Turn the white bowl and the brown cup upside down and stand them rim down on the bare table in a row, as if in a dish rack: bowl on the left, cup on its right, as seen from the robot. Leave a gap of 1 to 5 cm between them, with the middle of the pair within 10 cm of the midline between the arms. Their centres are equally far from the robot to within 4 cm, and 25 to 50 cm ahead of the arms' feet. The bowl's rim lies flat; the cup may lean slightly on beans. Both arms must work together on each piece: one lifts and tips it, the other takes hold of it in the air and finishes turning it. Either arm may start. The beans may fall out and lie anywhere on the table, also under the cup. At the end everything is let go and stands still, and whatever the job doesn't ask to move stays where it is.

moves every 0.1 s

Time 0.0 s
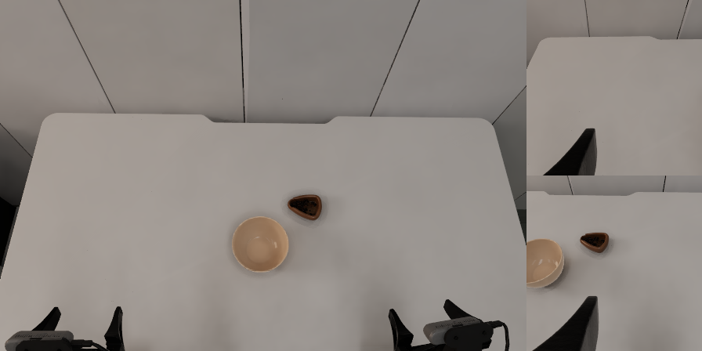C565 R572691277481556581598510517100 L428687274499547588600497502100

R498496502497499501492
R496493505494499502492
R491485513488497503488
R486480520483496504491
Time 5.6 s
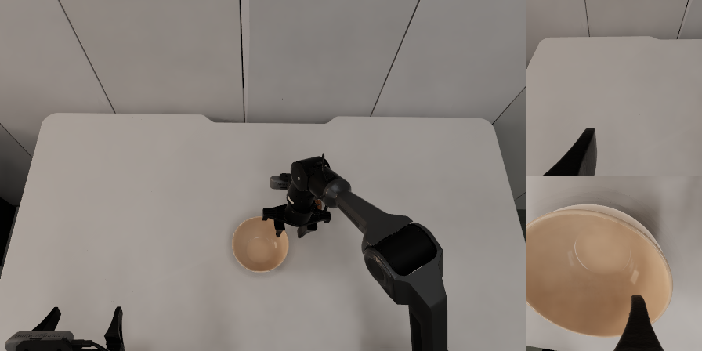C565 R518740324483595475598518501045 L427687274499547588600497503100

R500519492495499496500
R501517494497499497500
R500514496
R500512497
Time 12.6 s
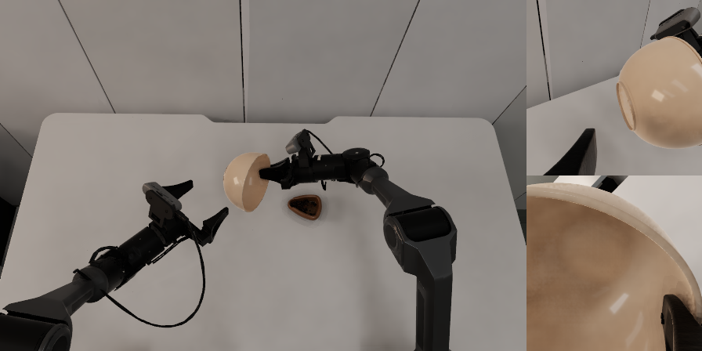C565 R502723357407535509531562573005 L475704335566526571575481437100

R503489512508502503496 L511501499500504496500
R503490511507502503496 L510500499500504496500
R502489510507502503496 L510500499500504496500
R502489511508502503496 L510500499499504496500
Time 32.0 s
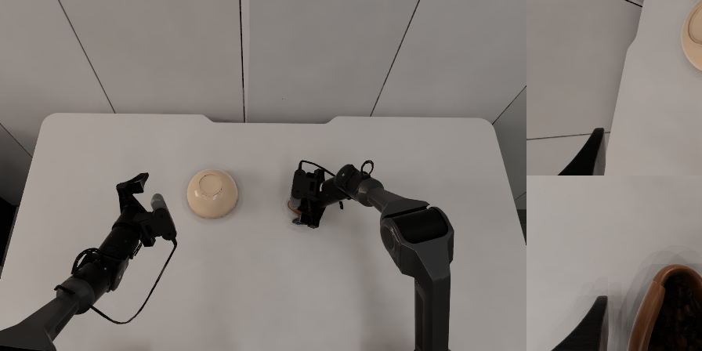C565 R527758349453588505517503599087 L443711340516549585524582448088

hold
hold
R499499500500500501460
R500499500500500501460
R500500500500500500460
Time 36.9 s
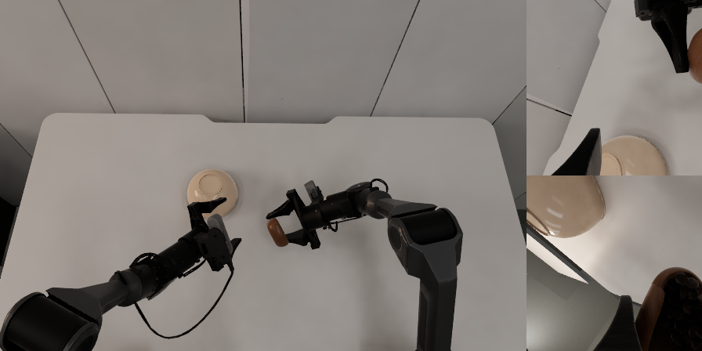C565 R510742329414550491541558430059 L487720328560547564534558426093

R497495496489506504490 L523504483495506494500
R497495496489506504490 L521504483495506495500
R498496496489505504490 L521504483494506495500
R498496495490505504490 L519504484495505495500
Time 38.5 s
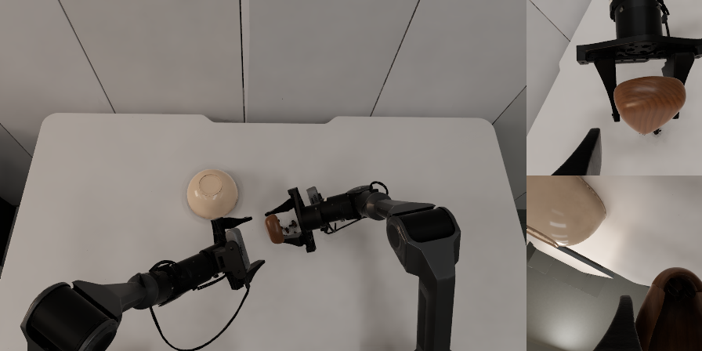C565 R508741329411544492529544415059 L500723318572547551531544416093

R500498497 L501500498
R500498499
hold
hold
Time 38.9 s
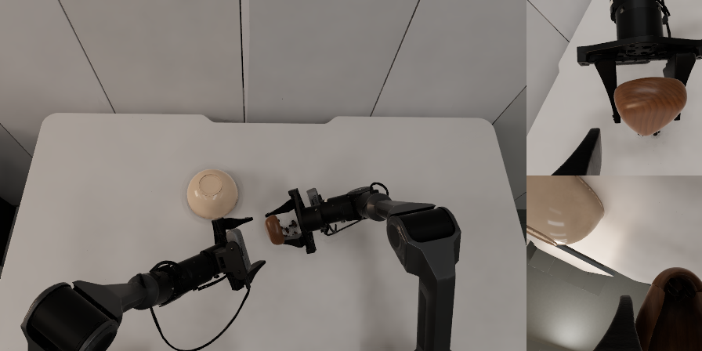C565 R508740329410544492529543415059 L500723318572547551531544416093

hold
L502502501500500499500
L504503503
L510505507500500498500
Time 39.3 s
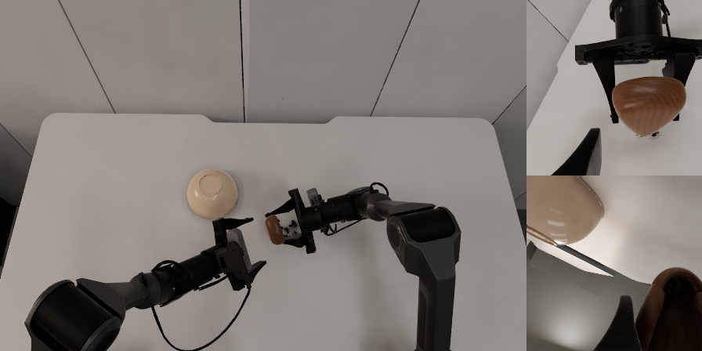C565 R508740329410544492529543415059 L501725318573546551532543415093

L515506512501500497500
L518506514502500496500
L518506514502499496500
L515505512502499497500
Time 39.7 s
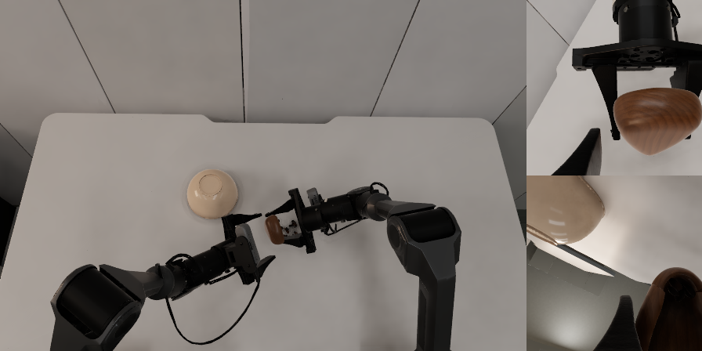C565 R508740329410544492529544415059 L507728322574543552534542416093

L513504510
L510503509501500498500
L509502508
L508501507501500498500
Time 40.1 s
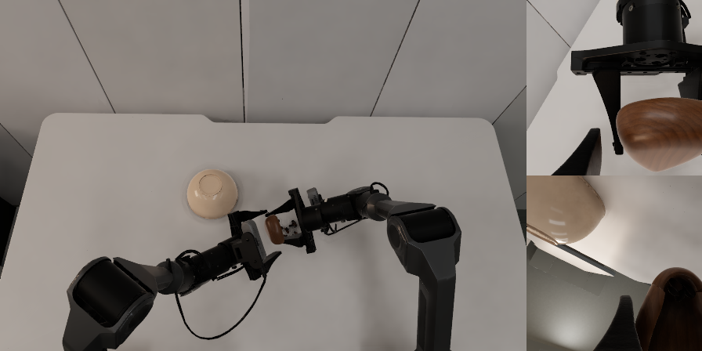C565 R508740329410544492529544415059 L509729325574542552535542416093

L507501505
L507501505
L507501506502500498500
L506500505
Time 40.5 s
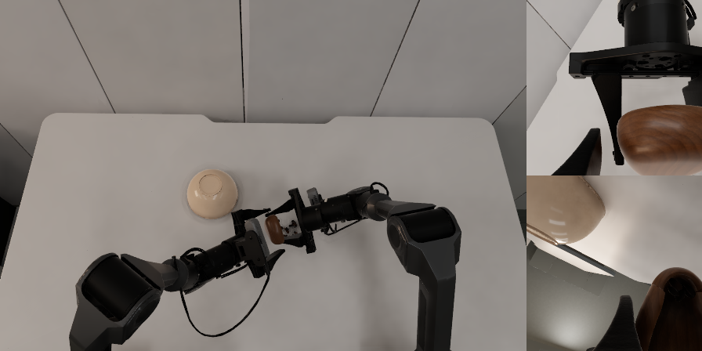C565 R508740329410544492529544415059 L511730326575541552536542417093

L503499503501500499460
L502498502501500500460
L501498501501500500460
L501498501501500500460
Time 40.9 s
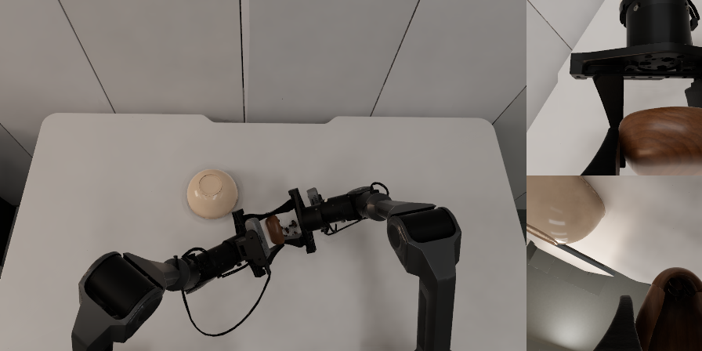C565 R508740329410544492529544415059 L511730326575540553536542417069

L501498501501500500460
L501499501501500500460
hold
hold
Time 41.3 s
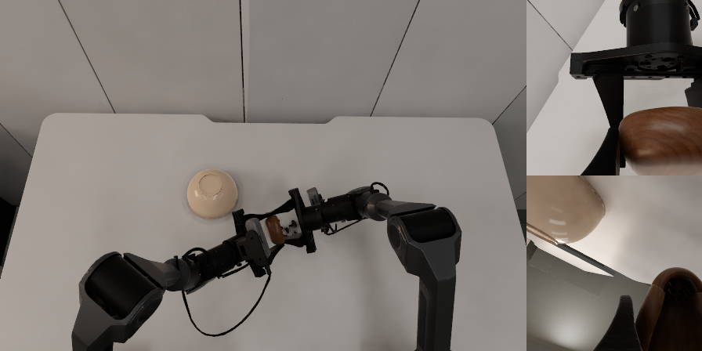C565 R508740329410544492529544415059 L511730326575540553536542417069

hold
hold
R500501499499500500528
R500501499499500500528
R500501499499500500522
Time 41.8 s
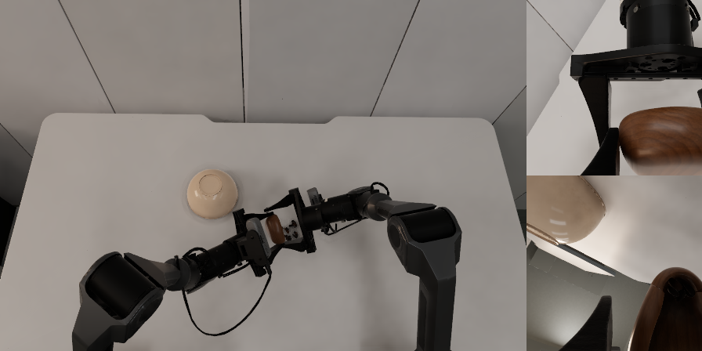C565 R508740329410544492528544415084 L512730327575540553536543417069

hold
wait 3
R506498500
R511495501
R522486500502499499500
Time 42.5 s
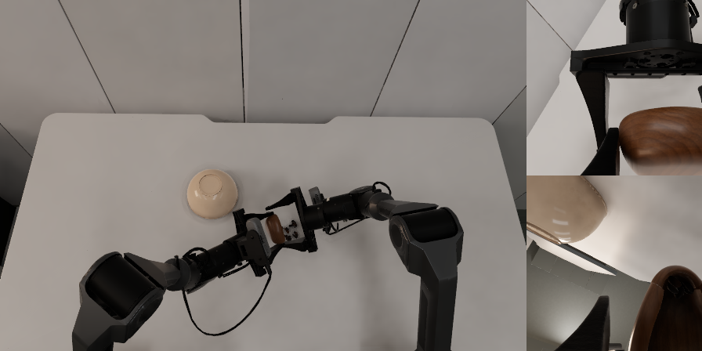C565 R510739330410543493528544414085 L512730327575540553536543417069

R530478498504497498500
R524483497503497499500
R519479492506495497500 L498500500501501502490
R516473488509494495500 L495499500502501505490
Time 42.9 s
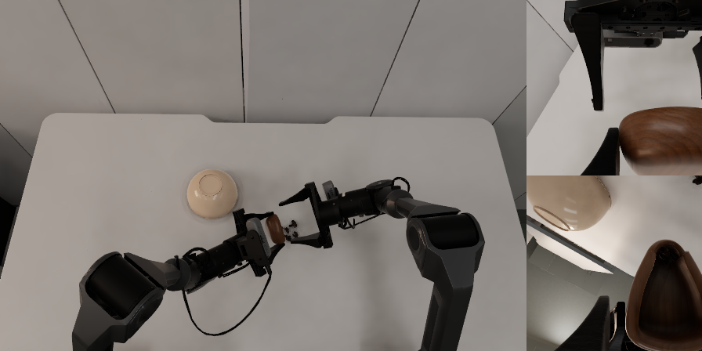C565 R518730328411545492532549419085 L512730327575540553536543417069

R513475488509494495500 L495500500502501505490
R513473486511493494500 L491499501504502510490
R513471482512492493500 L487499501505503514490
R511475483511492494500 L487499501505503514490
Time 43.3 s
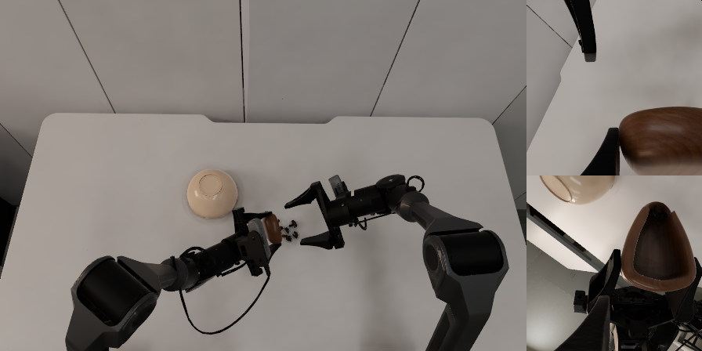C565 R521719324414551492541558429085 L509730327571546553528551419069

R512474482513492493500 L484501502506503516490
R514473480515492491500 L482502503507504519490
R513479483512494492500 L485502503506504516490
R514480482514494491500 L484502504506504518490
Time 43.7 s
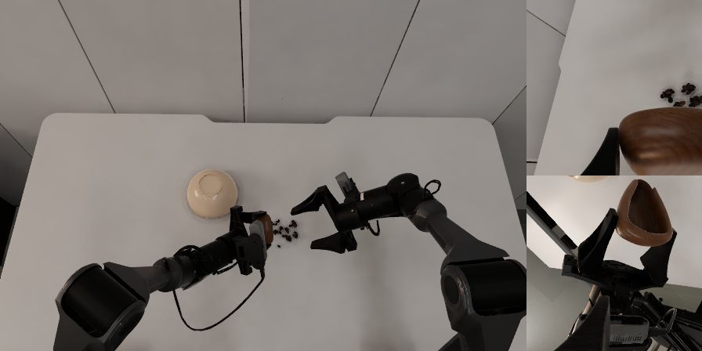C565 R524711319418556493549563440085 L506731327565554553516559421069

R516479479515493490500 L484501506507505519490
R514485484513495492500 L488500506506504515490
R516485483515495491500 L487501508506505517490
R518483479517495489500 L486501509506506519490
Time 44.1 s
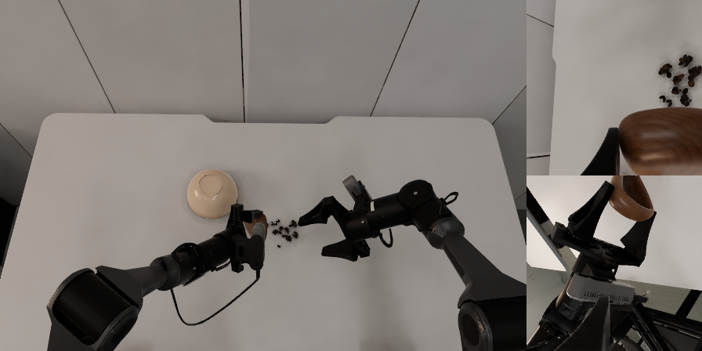C565 R528704312422563496557568453085 L502732328558562553500564424069

R521482477519494487500 L485502512507507523490
R522483478520495487500 L485503513507508525490
R518490484516496489500 L486503514507508525490
R514495489512498492500 L487503515506509525490
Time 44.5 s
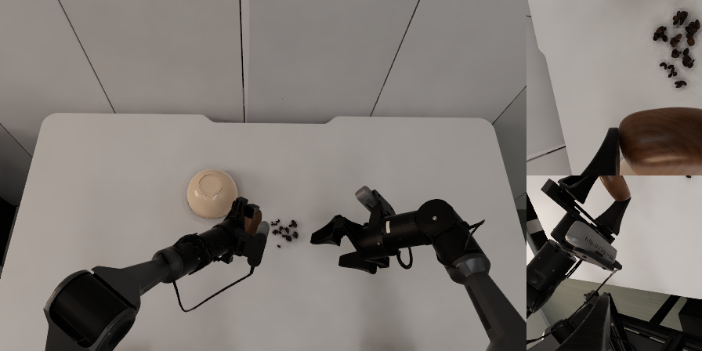C565 R534697303430571504567568471085 L498733333543573553473567431069

R509499497508499494500 L490504516505509525490
R506501501505500496500 L492507515504509525490
R504502504503500497500 L494510515503510526490
R503503504503500498500 L494510516503511526490
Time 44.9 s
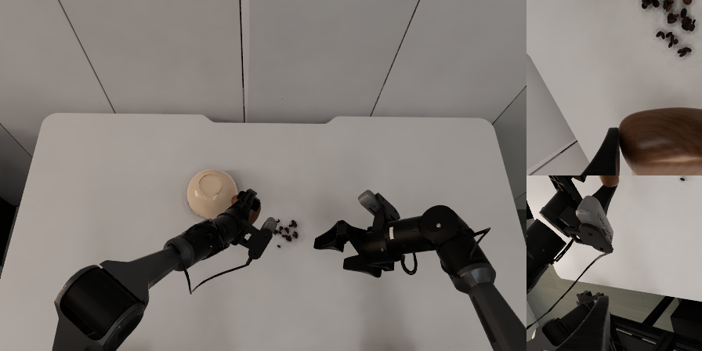C565 R535697302431572505568568473085 L497735338531580552452560436069

R503502505503501498500 L496511516502511526490
R503502505503501498500 L498512516501510526490
R502502504 L501513516500510526490
R502501502 L502514516500510526490
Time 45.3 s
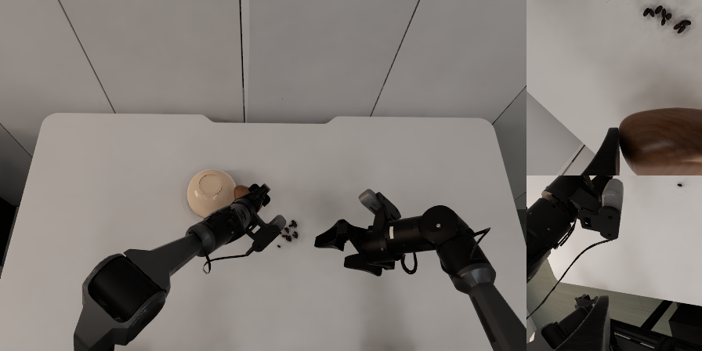C565 R536697303432573507569567474085 L499739344516585550431545444069

R501501501 L504516515500511526490
L505517514499511526490
L506520513499511526490
L507521511498511527490
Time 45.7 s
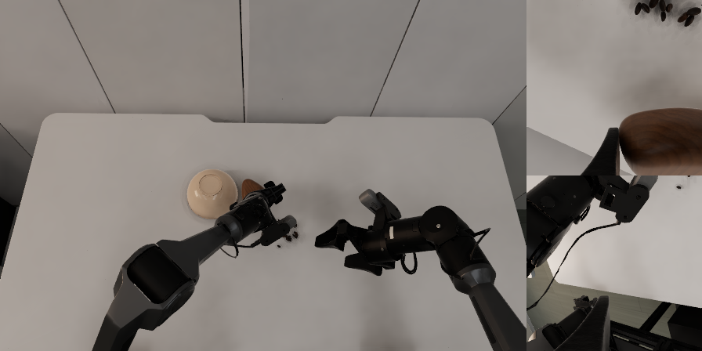C565 R536697303432573507569567474085 L503746350500588547415525454069

L506522508498510524490
L504521504498509521490
L501517502498507517490
L499514502499504513490
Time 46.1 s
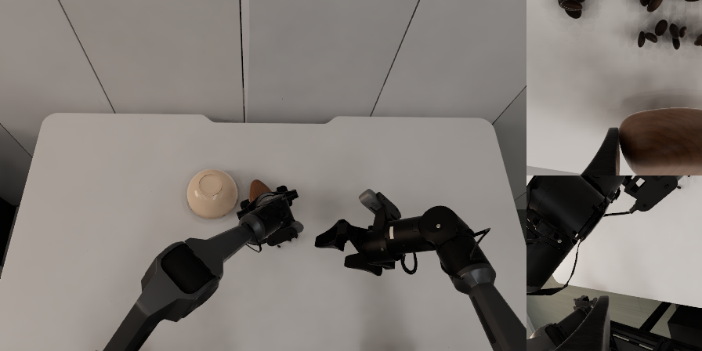C565 R536697303432573507569567474085 L507754351489588546408507463069

L497510501500502509490
L495508501500501507490
L495506500500501506490
L495505501500501506490
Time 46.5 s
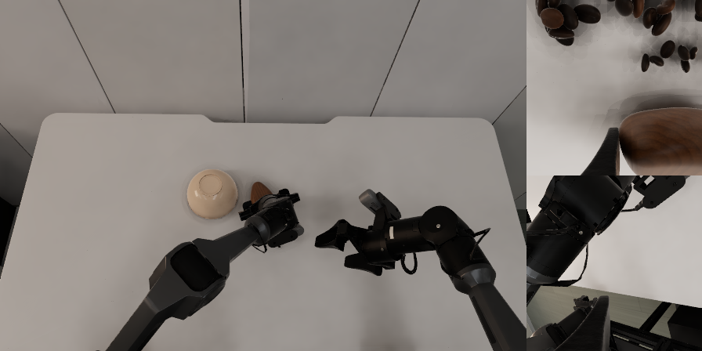C565 R536697303432573507569567474085 L507758351486588545407503464069

L495505500500500505490
L495505500500500504490
L495503500501500504490
L494502500501500504490
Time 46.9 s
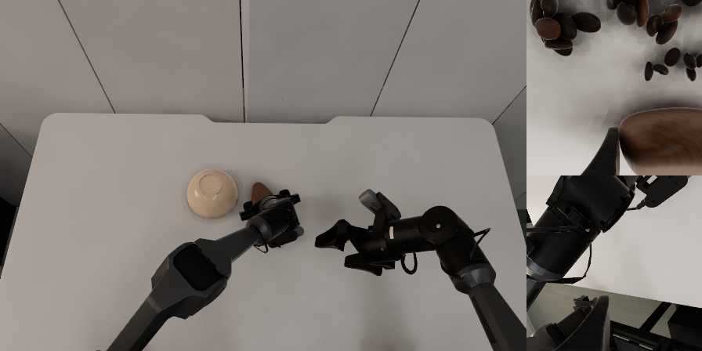C565 R536697303432573507569567474085 L508759352485588546406502466069

L494502499500500504490
L494502499500499503490
L494502499
L494502499500499503490
L494502499
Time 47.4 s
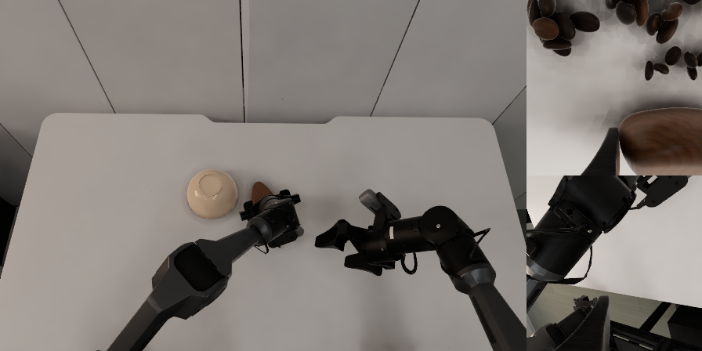C565 R536697303432573507569567474085 L508759352485587546406502466069

L495502498
L495502498
L496502498
L497502499
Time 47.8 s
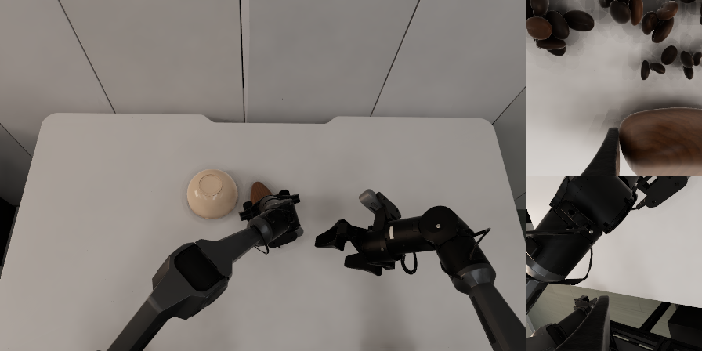C565 R536697303432573507569567474085 L507759352483587547406501465069

L497502499
L498501499
L498501499
L498501499
L499501499
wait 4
L499502500499500500515
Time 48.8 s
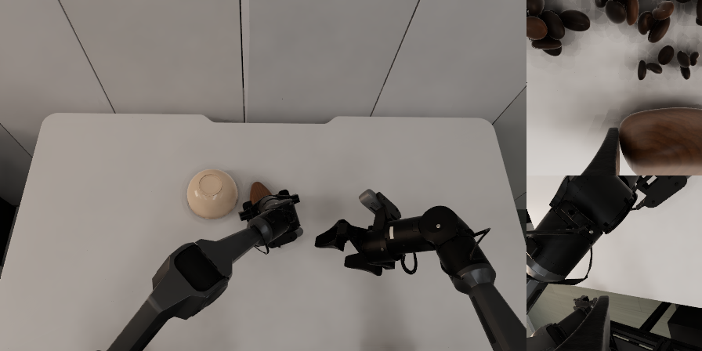C565 R536697303432573507569567474085 L507759352483587546406500465070

L499503500499500500515
L500504499499500500512
L503502501
L504502501
L504501501
L505499499
L505497498
L506487494
L506478489
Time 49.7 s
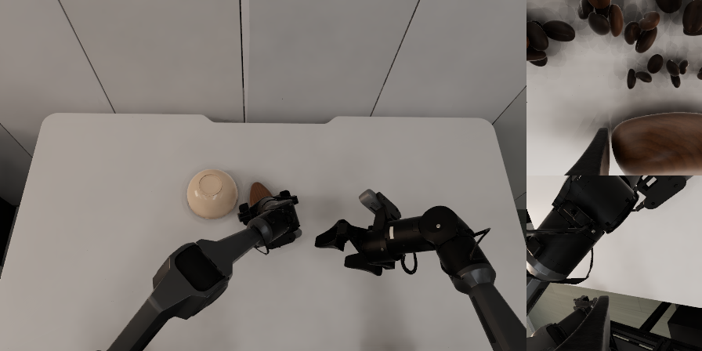C565 R536697303432573507569567474085 L505760350481587545407498464082

L504465488501497496500
L503452491503495494500
L496442499505490489500
L488438504506485486500
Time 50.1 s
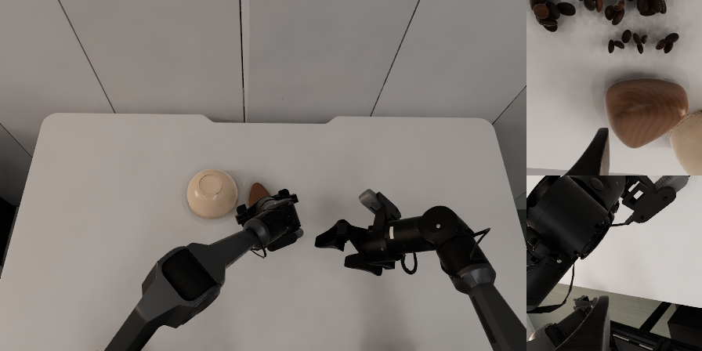C565 R536697303432573507569567474085 L504748347481588544409502459082

L481438506506481483500
L475438508506479483500
L472440506506479482500
L471441504506479482500
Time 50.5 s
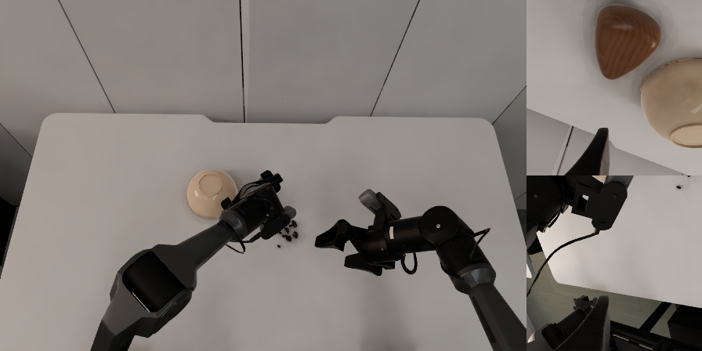C565 R536697303432573507569567474085 L495730348485588545422517440082

L470443501506479482500
L469444499506479482500
L469448497506480483500
L470450495506481483500
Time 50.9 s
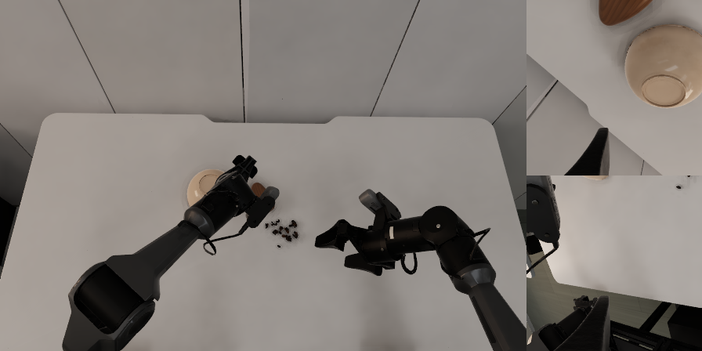C565 R536697303432573507569567474085 L484714347488588547441532426082

L477460495506485486500
L484469496505489489500
L493480499504494493500
L498486501503497495500
